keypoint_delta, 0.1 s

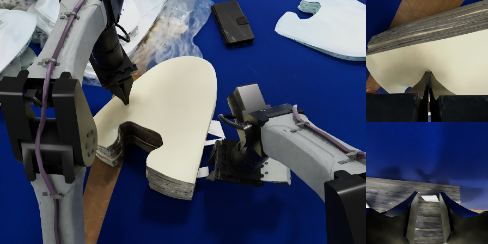R 51 671 269, -22 97 6, -10 4 -99, 32. L -145 607 419, 0 100 0, 88 0 47, 0. Camera 711, -2 86 50, 100 2 0

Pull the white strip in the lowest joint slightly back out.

R507501500504501504502501493 L500491500500501500500501500
